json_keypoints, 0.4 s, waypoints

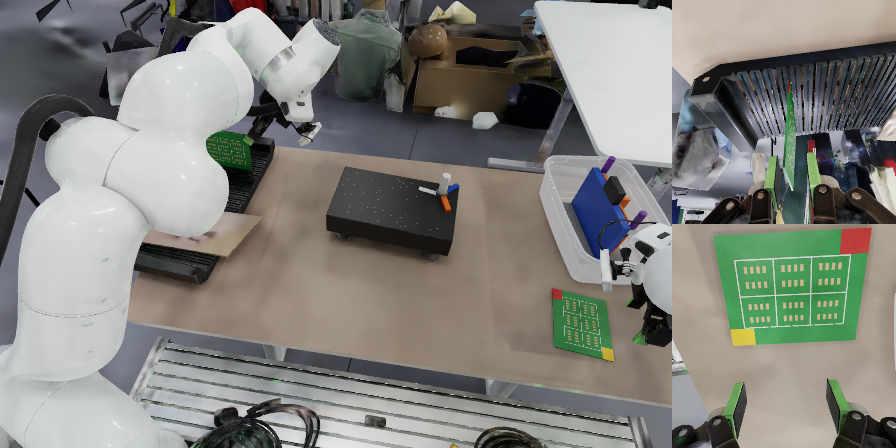R 362 -463 62, 0 -5 -100, 99 -12 0, 75. L 696 388 141, 3 57 -82, -100 6 1, 27. Camera -113 37 798, 64 11 -76, 17 -99 0
{"right": {"points": [362.6, -457.2, 181.7, 314.9, -457.5, 61.7, 409.4, -468.9, 62.0]}, "left": {"points": [692.2, 318.8, 239.4, 672.1, 389.2, 141.4, 719.3, 386.3, 141.0]}}

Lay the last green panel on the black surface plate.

{"right": {"points": [362.7, -457.4, 181.6, 314.9, -457.7, 61.7, 409.4, -469.1, 61.9]}, "left": {"points": [691.4, 312.5, 248.0, 671.0, 383.0, 150.1, 718.4, 380.1, 149.6]}}
